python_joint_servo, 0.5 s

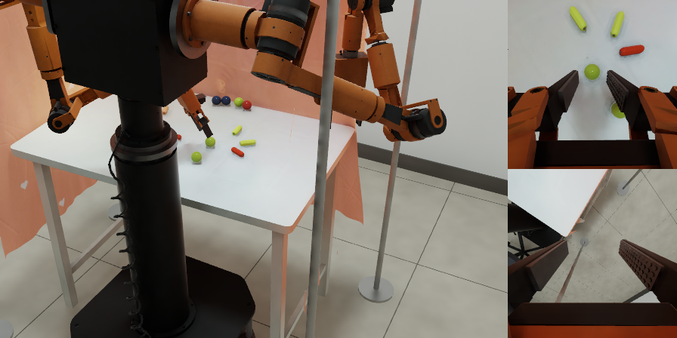R joints 142 -50 -101 -117 80 146 11, 282 -413 270, -1 0 -100, 65 -76 -1, 72. L joints -88 -98 148 -111 17 95 -22, 397 79 67, 34 -20 -92, -50 -87 0, 43. Camera -1054 -867 1056, 74 39 -55, 47 -88 0
right.servo_j([2.481, -0.867, -1.771, -2.038, 1.404, 2.554, 0.190])
right.gripper.move(0.072)
left.servo_j([-1.535, -1.717, 2.581, -1.934, 0.291, 1.659, -0.390])
left.gripper.move(0.043)

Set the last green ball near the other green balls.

left.servo_j([-1.550, -1.730, 2.590, -1.965, 0.290, 1.711, -0.386])
left.gripper.move(0.041)
